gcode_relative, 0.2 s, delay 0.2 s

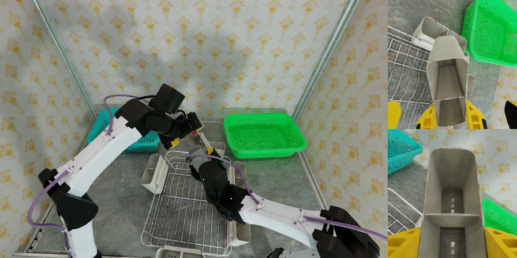R 327 -63 232, 96 18 -21, 27 -81 52, 51. L 357 -3 313, 46 -43 -78, 23 -79 57, 90. Camera -100 -41 810, 70 2 -72, 3 -100 0

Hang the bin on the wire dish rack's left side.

T1 G91 G1 X-0.2 Y-0.1 Z-0.5 A0.0 B0.0 C0.0 S10.5
T2 G91 G1 X0.0 Y0.0 Z0.0 A0.0 B0.0 C0.0 S91.0
